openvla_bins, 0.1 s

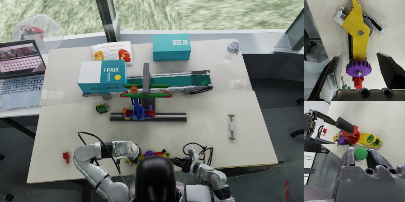R 91 275 995, -84 -17 52, 53 2 85, 17. L -61 256 1011, 26 41 88, -7 -90 44, 51. Camera 1063, -2 -45 -90

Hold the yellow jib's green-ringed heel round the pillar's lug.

128 128 128 128 128 128 0 129 130 131 127 128 128 156
